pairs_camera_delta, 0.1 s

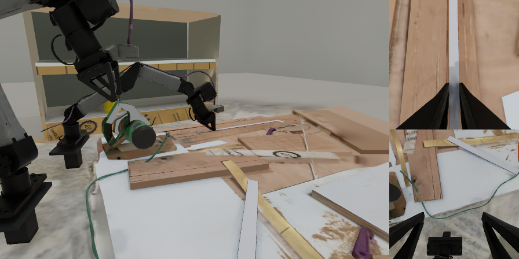R -185 -85 579, 43 84 32, 16 28 -95, 90. L 86 -7 1217, 49 72 48, 45 26 -85, 15. Camera 381, 0 -96 -29

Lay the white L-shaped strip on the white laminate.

L: position x=-7 y=+1 z=-3 rotation rx=-0.8 ry=-0.2 rz=+2.4 grip=-3
